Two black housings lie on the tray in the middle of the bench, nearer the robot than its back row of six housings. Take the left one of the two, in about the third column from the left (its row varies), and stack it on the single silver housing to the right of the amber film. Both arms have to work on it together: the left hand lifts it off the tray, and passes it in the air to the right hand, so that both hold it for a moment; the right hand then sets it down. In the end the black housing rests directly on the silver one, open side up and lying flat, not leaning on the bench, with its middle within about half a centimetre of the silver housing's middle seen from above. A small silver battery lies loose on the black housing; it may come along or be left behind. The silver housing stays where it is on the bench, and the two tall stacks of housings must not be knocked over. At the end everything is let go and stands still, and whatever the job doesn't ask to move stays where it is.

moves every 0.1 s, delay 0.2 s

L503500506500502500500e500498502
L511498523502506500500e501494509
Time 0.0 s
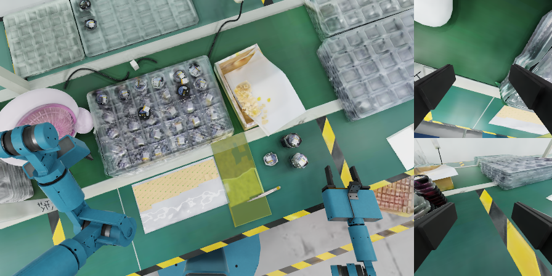C580 R606700259501538593600501498073e607681113 L396703260500600492578505563073e421677217

L523496542503511500500e503488517
L536494557504515499500e505482524
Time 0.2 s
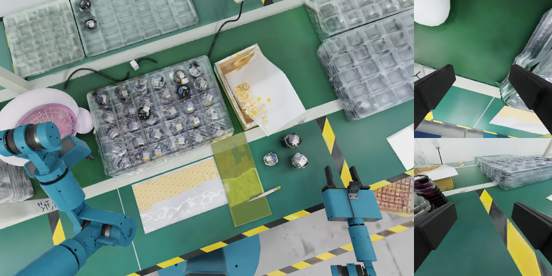C580 R606700259501538593600501498073e607681113 L397704261499600491579506560072e422677218

L547493564505518499500e506477527
L555492563504519499500e506474529
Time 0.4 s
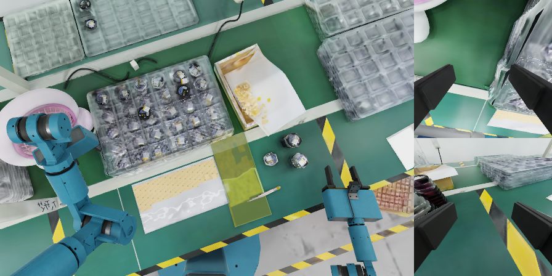C580 R606700259501538593600501498073e607681113 L403704271499600493585504553072e422674221

L560493557503519499500e506471529
L558494548502517500500e507471527
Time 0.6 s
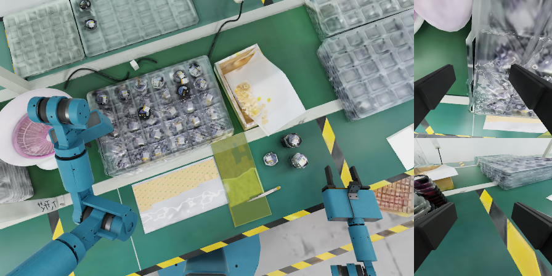C580 R606700259501538593600501498073e607681113 L414703284499600496592502540072e424669227

L553495538502514500500e507471524
L544496528501510500500e506475520
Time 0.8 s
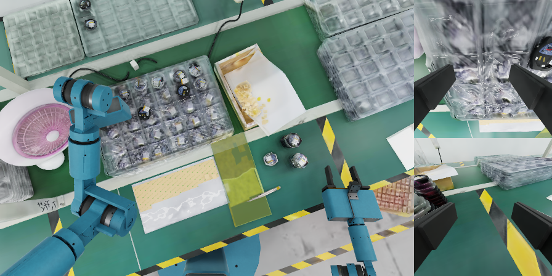C580 R606700259501538593600501498073e607681113 L427702296500600498596501527072e425664233

L531497519500507500500e504479516
L517497512501504500500e502487510
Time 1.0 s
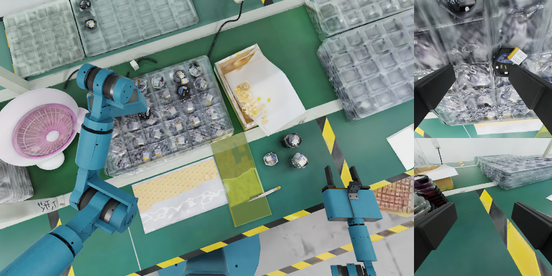C580 R606700259501538593600501498073e607681113 L438702303500600499598500518072e427658237

L505497506e500495504
L500497503
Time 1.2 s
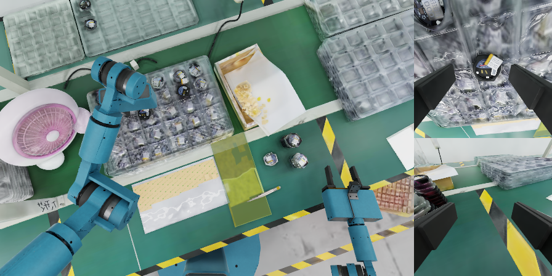C580 R606700259501538593600501498073e607681113 L444702306500600498599500513072e428655240

L499497502
L499497502
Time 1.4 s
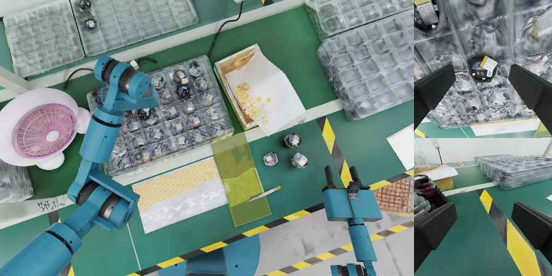C580 R606700259501538593600501498073e607681113 L445702306500600499599501512072e428654240

L500498502
L499498503
L499499502
hold
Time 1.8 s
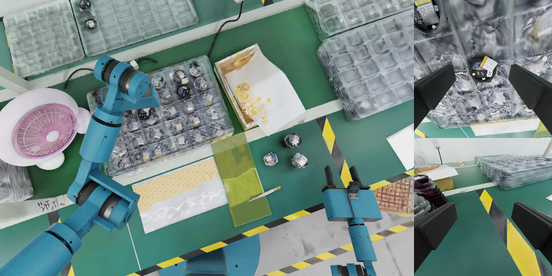C580 R606700259501538593600501498073e607681113 L445702306500600499599501513072e428654240

hold
hold
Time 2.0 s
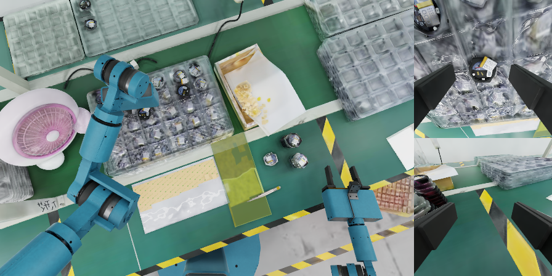C580 R606700259501538593600501498073e607681113 L445702307500600499599500513072e428654240

L500502499500500500493
L500504498500500500493
L500505498
L500505498e483503504
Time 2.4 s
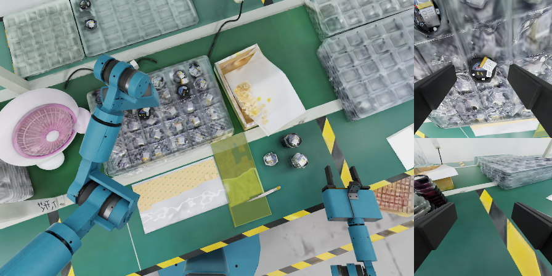C580 R606700259501538593600501498073e607681113 L445702307500600499599500513068e428654240

L501504498e479503505
L497504499
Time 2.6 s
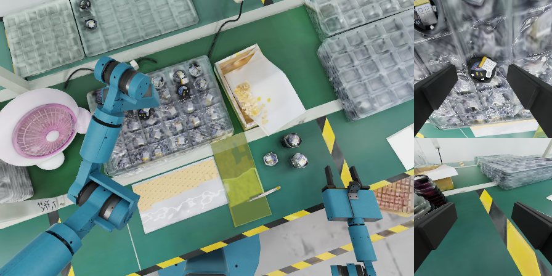C580 R606700259501538593600501498073e607681113 L446702306500600499599500513067e426655240

L499504499
L500503499
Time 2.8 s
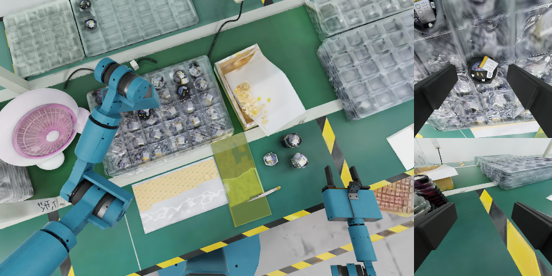C580 R606700259501538593600501498073e607681113 L445703306500600500599500513066e423656241

L500503498e486500504
L500503499e483499505
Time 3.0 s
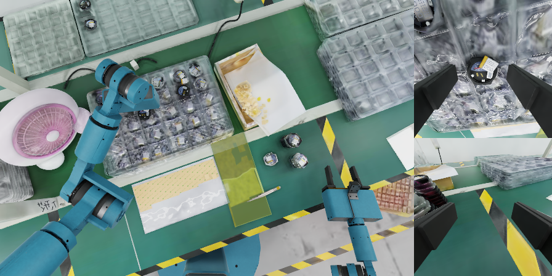C580 R606700259501538593600501498073e607681113 L445704306500600500599500513066e422656241

L497503500
L499502499
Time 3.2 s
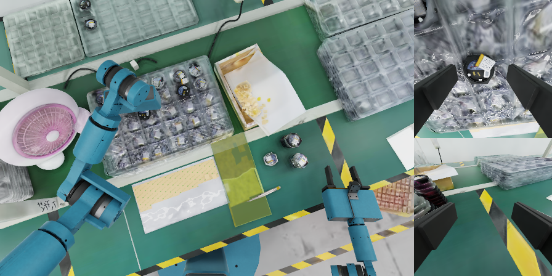C580 R606700259501538593600501498073e607681113 L446705305500600500599500513066e420656241

L500502499
L500502499e488498504
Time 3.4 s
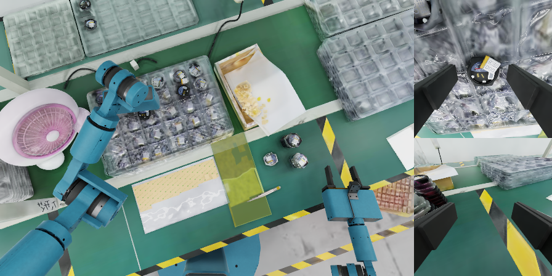C580 R606700259501538593600501498073e607681113 L445705305500600500599500513066e418656242

L500502499e485497505
L497502500500499501500
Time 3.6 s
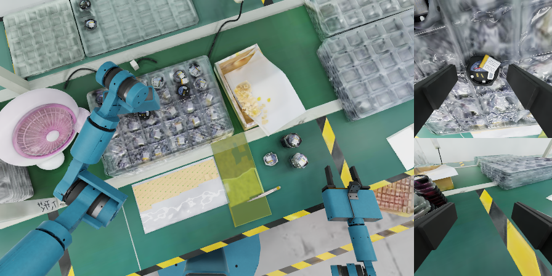C580 R606700259501538593600501498073e607681113 L445706305500600499599500513066e417657242

L499502499
L500503499
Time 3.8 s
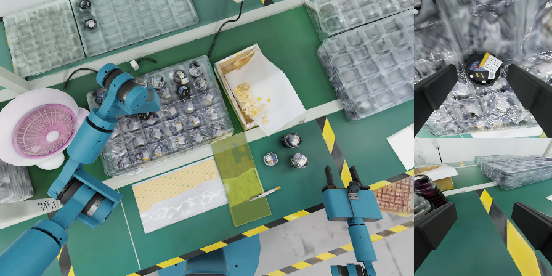C580 R606700259501538593600501498073e607681113 L445707304500600499599501513066e414657242

L500503499e491498503
Le489497504
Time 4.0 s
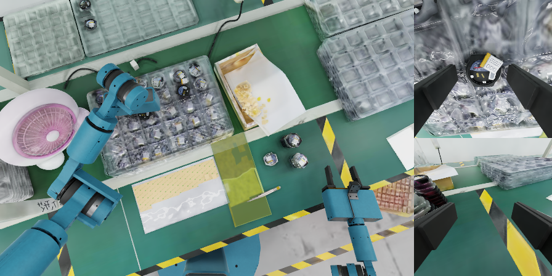C580 R606700259501538593600501498073e607681113 L445707305500600499599501514066e414657242

hold
hold
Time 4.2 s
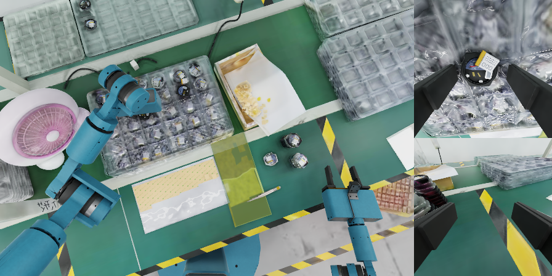C580 R606700259501538593600501498073e607681113 L446708304500600499599500514066e413657243

hold
hold
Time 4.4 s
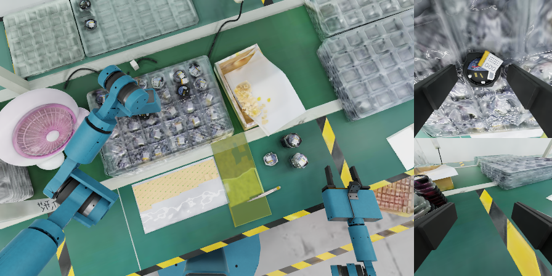C580 R606700259501538593600501498073e607681113 L445708304500600499599501514066e412657243

L500500500500500500469
L501500500500500500469
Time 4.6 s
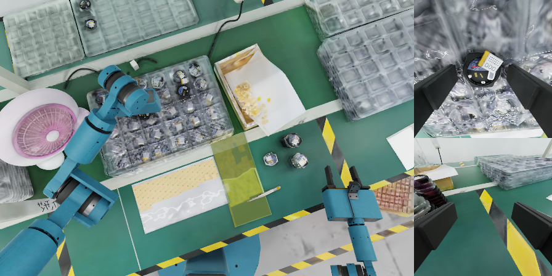C580 R606700259501538593600501498073e607681113 L445708304500600499599501514066e412657243

L501500500500500500481
L500500500500500500492
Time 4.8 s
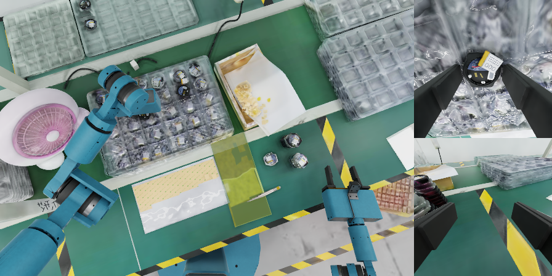C580 R606700259501538593600501498073e607681113 L445708304500600499599501514054e412657243

L500500500500500500492
L500500500500500500492
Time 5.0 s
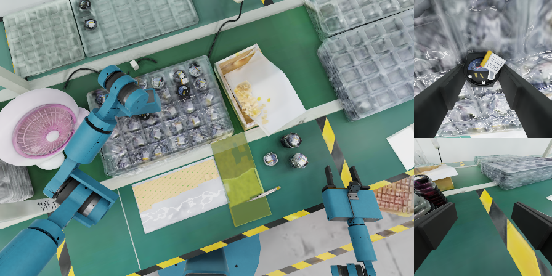C580 R606700259501538593600501498073e607681113 L445708304500600499599501514044e412657243

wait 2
L500493500
L501486500
L505480497500505500490
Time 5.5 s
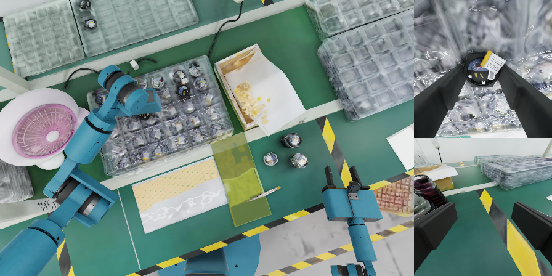C580 R606700259501538593600501498073e607681113 L445707304500600499599501514044e412656243

L509476493500510500490
L515477488500515500490e497491507
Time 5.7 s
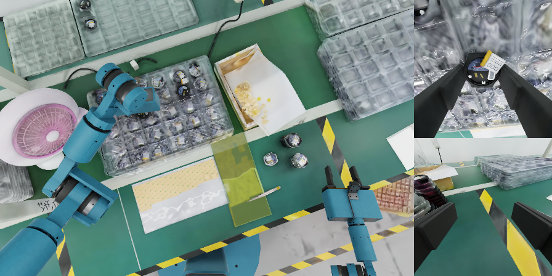C580 R606700259501538593600501498073e607681113 L445704304499600499599501512044e412655244

L520479484500518500490e497492507
L511488491501510500490
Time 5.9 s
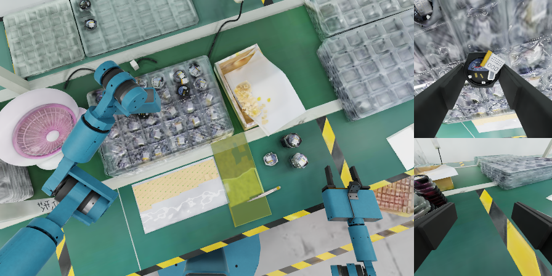C580 R606700259501538593600501498073e607681113 L448699302500600499600500503044e412654245

L503497498
hold
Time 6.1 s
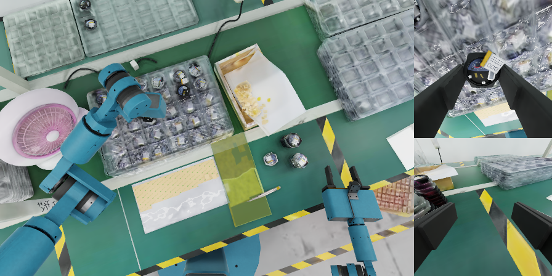C580 R606700259501538593600501498073e607681113 L452695299500600499600500492044e412652246

hold
hold
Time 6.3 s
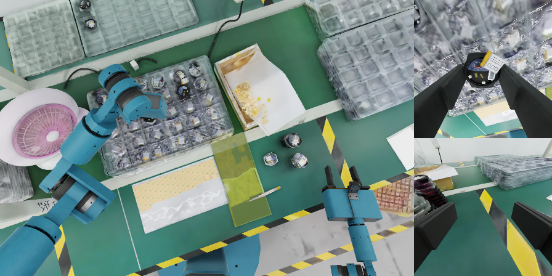C580 R606700259501538593600501498073e607681113 L453694299500600500600500491044e412652246

L511501494500505500490e505500500
L539502476499518500490e518501497
L569502454499533501490e533503493
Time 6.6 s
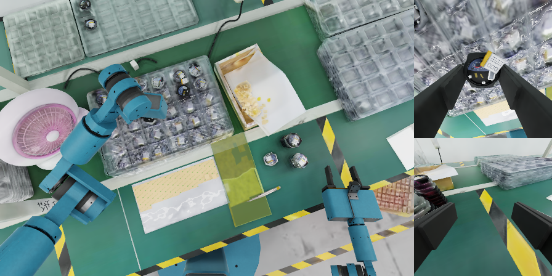C580 R606700259501538593600501498073e607681113 L453694298500600500599500490044e413652246

L585501436500541500490e542503489
L582500427500542499490e542503487
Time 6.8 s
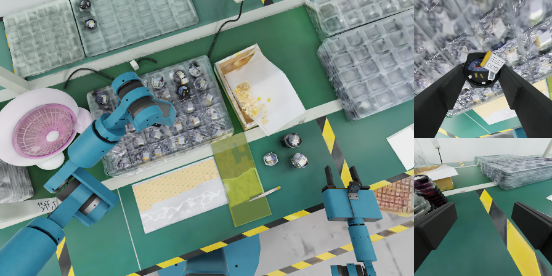C580 R606700259501538593600501498073e607681113 L459694295500600499598500480044e415652246

L565498433500537499490e537501487
L540497455501524500490e524500491
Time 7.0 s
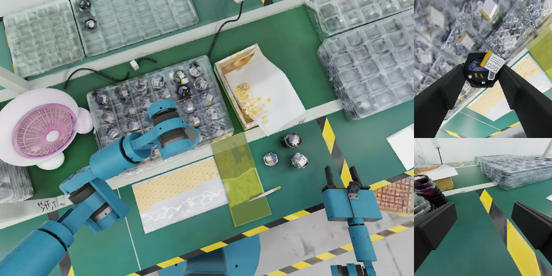C580 R606700259501538593600501498073e607681113 L481695278499600500583500444044e426653243

L515499482501509500490e510500496
L503500497
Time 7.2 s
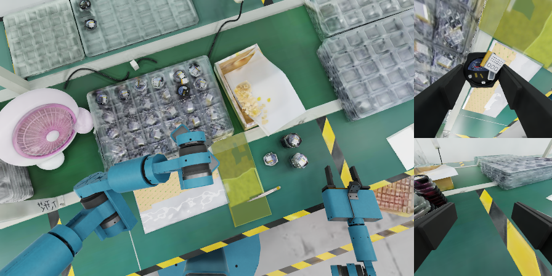C580 R606700259501538593600501498073e607681113 L494694265500600499567500426044e432653241

hold
hold
